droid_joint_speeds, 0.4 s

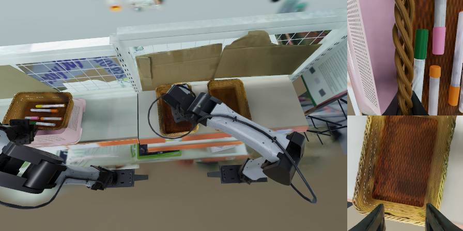R joints 53 94 86 -60 14 34, 261 -33 202, 41 14 -90, 28 -96 -2, 40. L joints 63 97 78 -51 18 -29, 222 626 151, 42 14 -89, 91 -6 42, 7. Camera 1 -6 846, 35 1 -94, -4 -100 -3

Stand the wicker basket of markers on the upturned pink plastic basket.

[0.00, 0.00, 0.00, 0.00, 0.00, 0.00, 0.59, 0.02, 0.10, -0.09, 0.22, -0.04, -0.06, 1.00]
